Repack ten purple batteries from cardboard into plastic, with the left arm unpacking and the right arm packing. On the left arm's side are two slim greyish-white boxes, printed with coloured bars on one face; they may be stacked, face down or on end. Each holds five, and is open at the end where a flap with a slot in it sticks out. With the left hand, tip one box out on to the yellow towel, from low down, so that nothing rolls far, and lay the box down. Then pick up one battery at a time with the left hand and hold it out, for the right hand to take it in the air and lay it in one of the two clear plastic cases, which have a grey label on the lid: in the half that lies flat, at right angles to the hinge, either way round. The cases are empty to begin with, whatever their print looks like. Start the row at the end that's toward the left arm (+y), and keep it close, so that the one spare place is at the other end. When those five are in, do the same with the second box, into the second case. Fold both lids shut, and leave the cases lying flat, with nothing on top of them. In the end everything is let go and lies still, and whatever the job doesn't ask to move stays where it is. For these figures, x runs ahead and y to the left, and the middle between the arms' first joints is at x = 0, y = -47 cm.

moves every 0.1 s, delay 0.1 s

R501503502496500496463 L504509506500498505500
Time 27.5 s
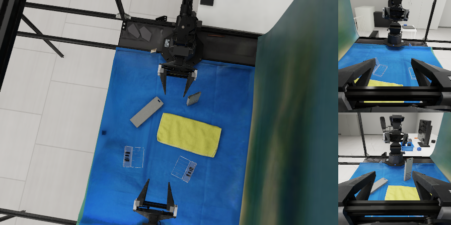C579 R490749238516498599599496484067 L506755321485501401401496515067

R502505504492501493463 L507520511499496510500
R503509506486500486477 L511534519501493515500
R502502506490500490495 L509528515502494512500
R503503507488500487500 L513537519504492516500
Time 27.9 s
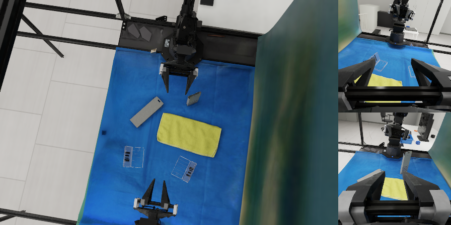C579 R491754239516510598597482486031 L509764326491501400402483509067

R503504507484498481500 L518546522508489516500
R503501506488498486500 L512538517508492512500
R503502505487498485500 L514545519512492512500
R502502505484495481500 L520554520521488508500
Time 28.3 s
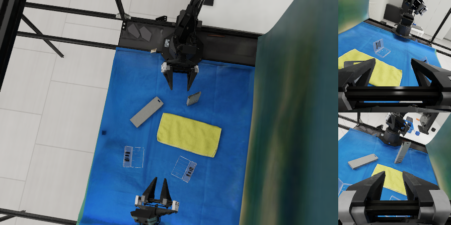C579 R492758240518525595592461493031 L514777333502509400406467496067

R501503505480492477500 L520563521530486505500
R499501504480490478500 L516557516533485498500
R499498503481489480500 L515548511534485491500
R499495502483487479500 L510532504528488487500
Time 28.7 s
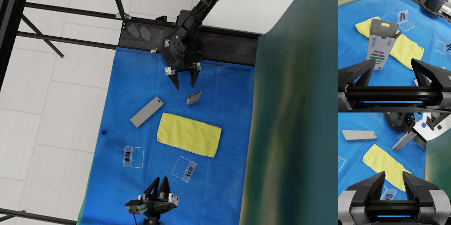C579 R493762241518543589577438515031 L519795338516539410408472472067

R499493502483486479500 L507521499522490487500
R499490503485485479500 L505513497515493489500
R500487503486484478500 L503509496511495491500
R500484504488483479500 L501503496506497495500
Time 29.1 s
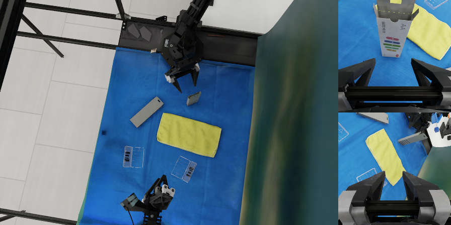C579 R493762241515559579546425547031 L522803340534559426410496456067

R500481506491483480500 L500500497502499498500
R500480507494485483500 L499498497
R500479508497487486500 L500497497
R501481508500491490500 L500498497
